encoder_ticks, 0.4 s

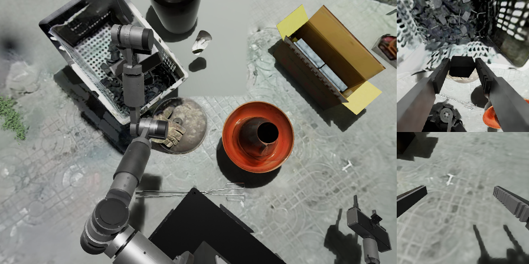R joints 112 -78 -87 -76 16 53 -8, 646 -388 195, 72 1 -69, 0 -100 -1, 92. L joints -129 -69 66 -85 -3 131 -42, 454 651 354, -1 -5 -100, 95 -31 1, 36. Torso joints 44. Base. Camera 339 303 1238, 9 7 -99, 63 -77 0
3321,1161,1063,1189,2234,2647,1958,92,579,1267,2796,1075,2013,3539,1567,36,44,0,0,2048

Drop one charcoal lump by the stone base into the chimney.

3321,1161,1063,1189,2234,2647,1958,92,536,1147,2906,967,2065,3630,1516,0,44,0,0,2048
